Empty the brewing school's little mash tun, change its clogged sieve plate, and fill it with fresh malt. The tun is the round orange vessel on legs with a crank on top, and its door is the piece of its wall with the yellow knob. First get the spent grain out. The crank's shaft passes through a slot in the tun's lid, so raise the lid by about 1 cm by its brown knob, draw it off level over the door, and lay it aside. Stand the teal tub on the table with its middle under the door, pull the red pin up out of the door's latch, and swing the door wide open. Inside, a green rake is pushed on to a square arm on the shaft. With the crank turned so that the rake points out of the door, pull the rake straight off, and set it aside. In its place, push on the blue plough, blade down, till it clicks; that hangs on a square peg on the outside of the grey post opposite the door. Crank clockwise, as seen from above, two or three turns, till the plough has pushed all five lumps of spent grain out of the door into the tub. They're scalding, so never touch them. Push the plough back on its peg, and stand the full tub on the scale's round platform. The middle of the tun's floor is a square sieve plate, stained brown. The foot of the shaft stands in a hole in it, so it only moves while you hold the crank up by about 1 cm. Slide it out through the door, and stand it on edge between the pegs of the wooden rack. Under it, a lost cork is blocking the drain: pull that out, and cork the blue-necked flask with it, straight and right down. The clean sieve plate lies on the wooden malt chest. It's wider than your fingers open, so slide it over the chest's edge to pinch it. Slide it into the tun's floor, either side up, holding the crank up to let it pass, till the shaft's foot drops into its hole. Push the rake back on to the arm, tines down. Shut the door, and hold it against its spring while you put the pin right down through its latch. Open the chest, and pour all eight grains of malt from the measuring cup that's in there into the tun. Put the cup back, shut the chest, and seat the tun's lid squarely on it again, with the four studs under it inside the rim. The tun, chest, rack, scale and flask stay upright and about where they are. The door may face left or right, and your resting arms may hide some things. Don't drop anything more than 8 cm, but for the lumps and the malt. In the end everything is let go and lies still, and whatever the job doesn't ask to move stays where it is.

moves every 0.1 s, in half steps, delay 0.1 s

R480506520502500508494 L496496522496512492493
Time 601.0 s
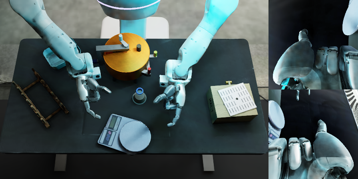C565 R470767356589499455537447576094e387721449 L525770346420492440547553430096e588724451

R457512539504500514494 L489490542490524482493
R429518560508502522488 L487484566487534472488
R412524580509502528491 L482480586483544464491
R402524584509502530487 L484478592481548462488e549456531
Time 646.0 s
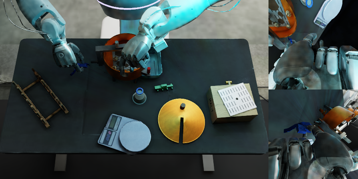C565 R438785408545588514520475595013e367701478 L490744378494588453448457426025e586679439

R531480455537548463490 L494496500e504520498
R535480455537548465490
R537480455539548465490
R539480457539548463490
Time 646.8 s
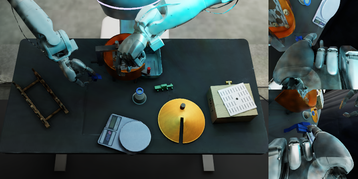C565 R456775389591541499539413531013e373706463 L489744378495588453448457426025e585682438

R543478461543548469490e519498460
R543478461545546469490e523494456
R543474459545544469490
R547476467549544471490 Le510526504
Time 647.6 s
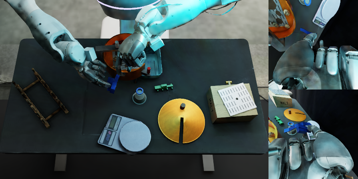C565 R476764374587516452487416448013e383713449 L489744378495588453448457426025e586686438

R552478489555538473490
R552480493553534475490 Le508526504
R550482495553532477490 Le508528504
R536486499540524485490e521488474
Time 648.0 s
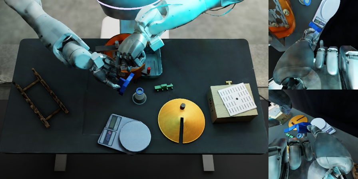C565 R487759371574523437455448428013e389715443 L489744378495588453448457426025e587688439

R526490499528516491490e513470476
R512492494512508494490
R504498500
hold
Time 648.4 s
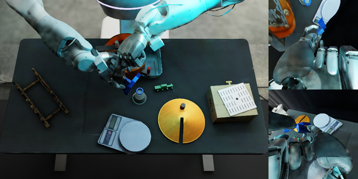C565 R490757371571528435448459425013e391713440 L489744378495588453448457426025e587689439

hold
hold
hold
hold
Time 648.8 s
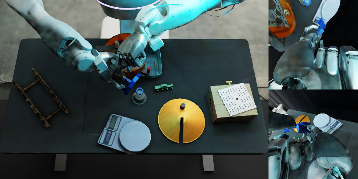C565 R490757371571528435448459425013e391713440 L489744378495588453448457426025e587690438

L500520490
L498540480
L496544480
L494542482502502498500
L496524492502502498473e496528498
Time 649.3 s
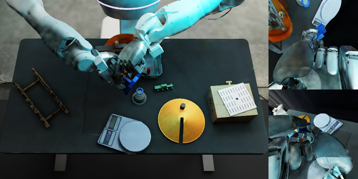C565 R490757371571528435448459425013e391713440 L489752374495588453448458426025e585693437

L498504500500500500473e504526506
L502500500500498500493
L502500500500500500493
L502500500500500500493
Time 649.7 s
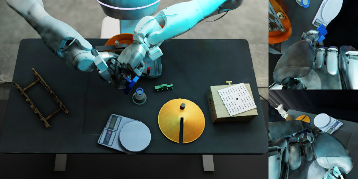C565 R490757371571527435448459425013e391713440 L488753374495588453447458426009e585696437

hold
hold
R500502500500500502518 L500502500
R498502500500500502518 L500502498
R488498510500500502512
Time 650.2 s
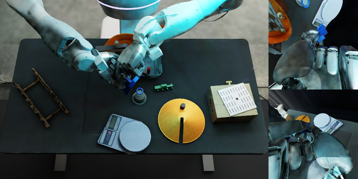C565 R490758371571528435448459425024e390711441 L489753373496588453448458426009e585697438

R478492522e476464509
R467488529e466454517 L512498514508498514493e526524523
R463482531 L523496529517496526493e547532541
R469488527476492501500 L535500549527494539493
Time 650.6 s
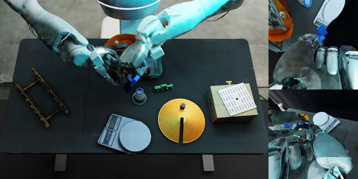C565 R484755377571528435448459425026e385707445 L491753377487590459453458422009e591699443

R476494521454482503500 L541502565533494551493
R478494522444474505500e469484533 L542508575535494555493
R479492524438470509500e471478531 L538512581537494557493
R485490524438468509500 L536518585537492557493
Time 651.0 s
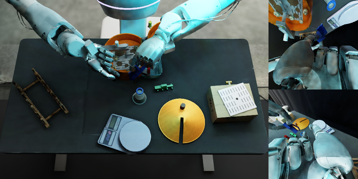C565 R479754382582505443464427442026e378705452 L499753393450585482473465410009e603703459

R491492524438468507500 L536522587535492557493
R495492526440466507500 L540534589533490559493
R497492526440464507500 L544544587533486557493
R501492526440462507500 L548562579531482553493
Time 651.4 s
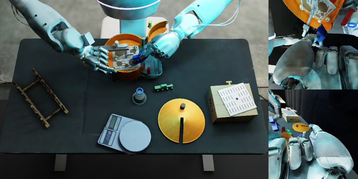C565 R477752388595488470481405476026e375703457 L507760412418557496492482402009e610706474

R503494528440462509500 L555578569529478551493
R501492530440462507500 L543566551521480538493
R501492528442462507500 L527552535513484526493
R501492528442462507505 L496530516508492514493
